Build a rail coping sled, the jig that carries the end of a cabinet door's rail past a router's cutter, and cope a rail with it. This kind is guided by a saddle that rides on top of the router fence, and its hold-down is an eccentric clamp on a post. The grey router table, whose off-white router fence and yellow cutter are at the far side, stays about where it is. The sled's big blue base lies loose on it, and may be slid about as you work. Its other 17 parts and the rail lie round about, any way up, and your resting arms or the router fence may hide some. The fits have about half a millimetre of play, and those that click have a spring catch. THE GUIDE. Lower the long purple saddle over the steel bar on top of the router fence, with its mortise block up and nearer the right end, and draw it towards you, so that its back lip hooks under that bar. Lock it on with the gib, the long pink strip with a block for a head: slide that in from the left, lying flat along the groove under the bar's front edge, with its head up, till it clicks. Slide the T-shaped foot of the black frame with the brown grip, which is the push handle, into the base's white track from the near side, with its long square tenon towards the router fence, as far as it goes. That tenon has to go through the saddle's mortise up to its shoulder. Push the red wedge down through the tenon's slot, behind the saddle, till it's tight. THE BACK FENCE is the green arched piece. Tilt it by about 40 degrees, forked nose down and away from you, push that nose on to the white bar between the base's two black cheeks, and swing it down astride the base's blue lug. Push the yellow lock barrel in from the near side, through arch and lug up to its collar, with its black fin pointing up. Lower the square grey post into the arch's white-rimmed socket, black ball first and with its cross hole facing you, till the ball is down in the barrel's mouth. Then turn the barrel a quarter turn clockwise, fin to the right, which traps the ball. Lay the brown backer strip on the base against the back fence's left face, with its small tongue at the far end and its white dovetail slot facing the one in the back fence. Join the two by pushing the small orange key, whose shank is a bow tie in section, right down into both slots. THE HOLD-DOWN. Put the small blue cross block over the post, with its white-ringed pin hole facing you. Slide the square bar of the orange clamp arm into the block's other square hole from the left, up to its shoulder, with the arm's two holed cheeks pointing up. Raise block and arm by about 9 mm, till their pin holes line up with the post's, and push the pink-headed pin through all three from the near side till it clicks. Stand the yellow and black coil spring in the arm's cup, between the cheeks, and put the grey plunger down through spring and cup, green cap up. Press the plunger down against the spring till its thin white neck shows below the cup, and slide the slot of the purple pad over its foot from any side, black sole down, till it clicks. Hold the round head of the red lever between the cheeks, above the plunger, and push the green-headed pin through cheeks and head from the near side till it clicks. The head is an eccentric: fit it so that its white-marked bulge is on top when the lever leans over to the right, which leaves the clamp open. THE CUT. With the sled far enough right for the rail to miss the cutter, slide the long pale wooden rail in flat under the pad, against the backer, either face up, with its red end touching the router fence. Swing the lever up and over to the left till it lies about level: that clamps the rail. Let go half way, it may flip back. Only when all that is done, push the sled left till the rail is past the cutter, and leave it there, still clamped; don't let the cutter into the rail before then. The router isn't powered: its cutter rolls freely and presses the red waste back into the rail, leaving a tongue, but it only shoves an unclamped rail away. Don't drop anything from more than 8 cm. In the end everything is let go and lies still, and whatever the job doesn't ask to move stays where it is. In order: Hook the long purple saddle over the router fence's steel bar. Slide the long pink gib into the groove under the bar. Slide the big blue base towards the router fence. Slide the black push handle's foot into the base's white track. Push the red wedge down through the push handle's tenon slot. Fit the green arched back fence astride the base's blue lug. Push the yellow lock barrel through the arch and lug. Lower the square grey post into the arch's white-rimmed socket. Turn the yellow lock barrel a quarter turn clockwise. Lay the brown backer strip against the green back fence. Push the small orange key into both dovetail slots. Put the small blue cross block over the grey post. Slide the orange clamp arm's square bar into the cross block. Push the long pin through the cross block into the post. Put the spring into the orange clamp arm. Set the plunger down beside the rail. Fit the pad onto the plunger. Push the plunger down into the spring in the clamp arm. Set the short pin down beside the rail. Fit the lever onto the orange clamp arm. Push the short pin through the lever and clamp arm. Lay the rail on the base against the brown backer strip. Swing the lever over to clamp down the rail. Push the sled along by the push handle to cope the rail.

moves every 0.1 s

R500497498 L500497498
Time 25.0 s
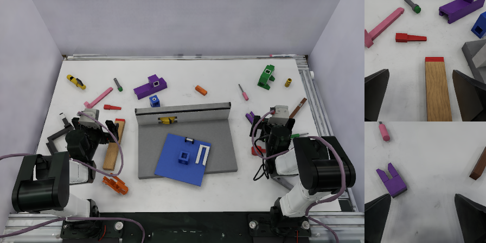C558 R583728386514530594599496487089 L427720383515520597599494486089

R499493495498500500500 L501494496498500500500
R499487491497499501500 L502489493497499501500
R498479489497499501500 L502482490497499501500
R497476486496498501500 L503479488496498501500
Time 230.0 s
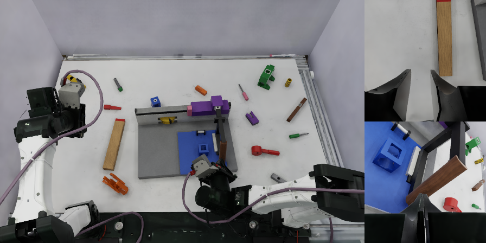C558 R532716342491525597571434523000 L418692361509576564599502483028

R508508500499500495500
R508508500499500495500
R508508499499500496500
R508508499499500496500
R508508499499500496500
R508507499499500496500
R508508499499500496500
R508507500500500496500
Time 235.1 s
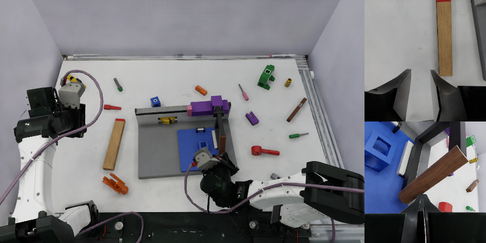C558 R536719350496525597568430521000 L418692361509576564599502483028

R488500511499495502500
R488498511500495503500
R488496510500496504500
R487493510501496505500
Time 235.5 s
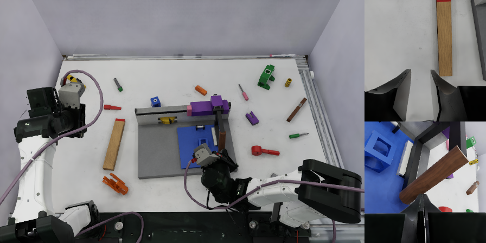C558 R536719353497525597568430520000 L418692361509576564599502483028

R487492510501496506500
R486490511502497506500
R486489511502497507500
R485487512503497507500
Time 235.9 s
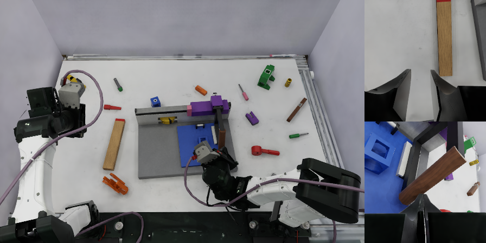C558 R536718355497524597570431519000 L418692361509576564599502483028

R485486513503497508500
R484484514504498508500
R484483514504498509500
R484483513504498509500
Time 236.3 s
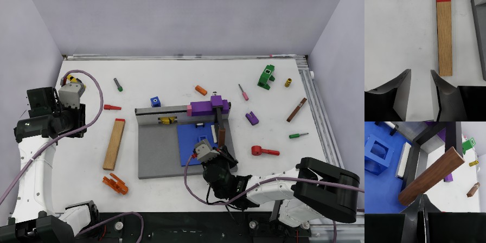C558 R535718356497524597570431519000 L418692361509576564599502483028

R500500500500500500500
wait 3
R500497496
R500495491
R500493486
R498490485
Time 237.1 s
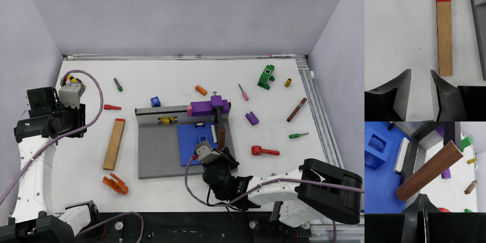C558 R537718354498524597569430519000 L418692361509576564599502483028

R497490487
R497490490
R496490491
R495489493501499503500
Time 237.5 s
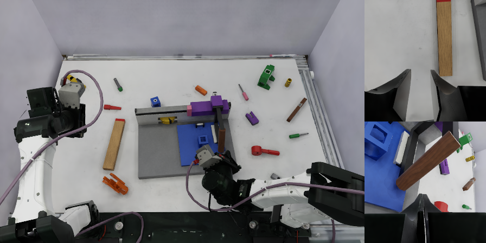C558 R538718351499525597567429519000 L418692361509576564599502483028

R493487494501499504500
R492486495502499505500
R491487495502499505500
R490487496502500505500
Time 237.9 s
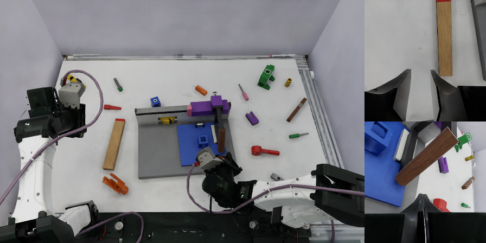C558 R538717349498525597567428520000 L418692361509576564599502483028

R491487498502500505500
R490487499502500505500
R489486500502499506500
R488486500502499506500
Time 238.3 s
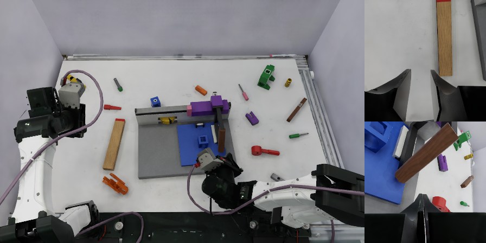C558 R539717348499525597567428519000 L418692361509576564599502483028

R488486500502499506500
R488486500502499506500
R488486501502499506500
R488486501502499506500
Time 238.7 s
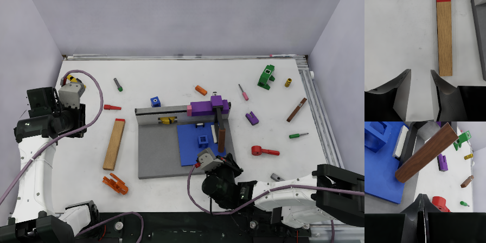C558 R539717348499525597566428519000 L418692361509576564599502483028

R488486501502499506500
R488486501502499506500
R488486501502499506500
R488486501502499506500
R488486501502499506500
R489488501502499505500
R493492500501500504500
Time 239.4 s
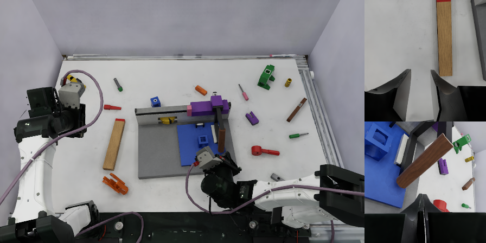C558 R537714348497524597569430519000 L418692361509576564599502483028

R497497500
R498499500
hold
hold
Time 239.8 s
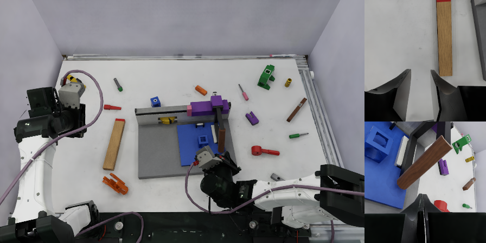C558 R536714348497523597570431518000 L418692361509576564599502483028

R501497503498500499500 L500499503498498497500
R504495505496501499500 L500497507497495495500
R510491511492502499500 L500495513494491492500
R516490516488503499500 L500491517493488489500
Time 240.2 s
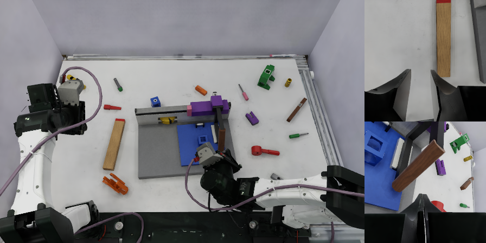C558 R538711350500525597571432518000 L417692363510578561599498487028

R524490520482504499500 L500490519491485488524
R529493521478503498500 L501492519489483486524
R522500514480500498500 L502495513491486489517
R524503511478499499500 L502497512490485489500
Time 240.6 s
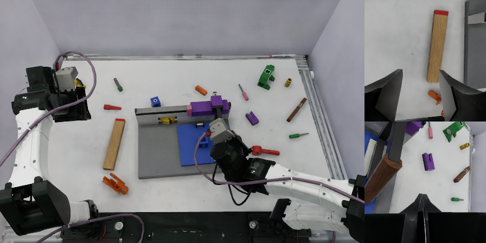C558 R547704358509538592576437518000 L417690370511582556599487500052

R525505509476497500500 L502498512490485489500
R522502508478497501500 L501496512491486491500
R526498508479498505500 L501499515490485490500
R525499506479497507500 L502501514489484490500
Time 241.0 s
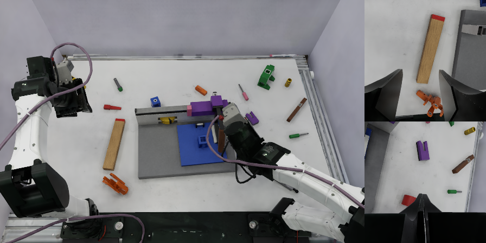C558 R557701363512553584579444524000 L417689376512585551597478514052

R521501504481496507500 L501500512490486491500
R525498504482497510500 L501502515489485491500
R524498502482496512500 L501503516488483490500
R516499500485495511500 L502502513490486492500
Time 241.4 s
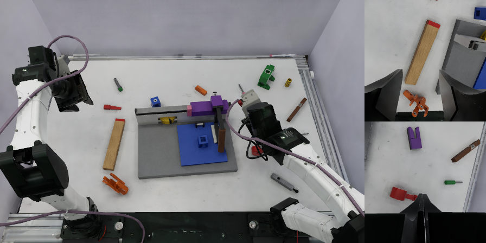C558 R569698365513565575586456524000 L417690382513588546591471529052

R517497500487496513500 L502506514489484492500
R515500498487495515500 L502508514487482491500
R519499499488496517500 L501509520486479491500
R523496499490498518500 L501513523485478490500
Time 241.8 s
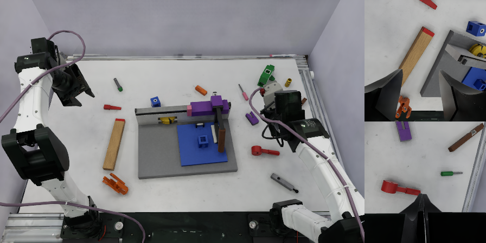C558 R579695366509573568593469521000 L416692389514591539583467545052

R515497498492495518500 L502517520483477490500
R510497497493494518500 L502518518483477491500
R506498498495494517500 L502519517483477492500
R504497499497494517500 L503520516482476492500
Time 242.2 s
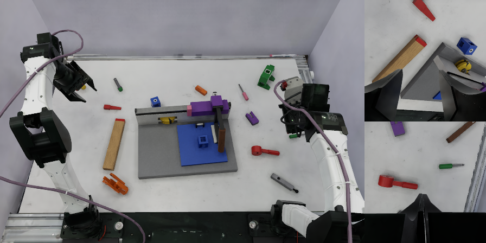C558 R587693365501577563597484518000 L416698398515594530568468565052

R502498499498494515500 L504523515482476492500
R501497500500494514500 L504525514482476493500
R498497501501494512500 L504527511481477494500
R496498501501494511500 L504527509482477494500
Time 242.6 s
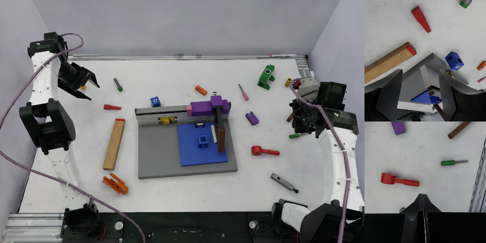C558 R591692363495578563599494515000 L416706406517596521550473582052

R495498502501494509500 L504527507482478495500
R496498503502494508500 L504528503482479496500
R495499504502494506500 L504526502483480497500
R494499504502494505500 L504526500484482497500
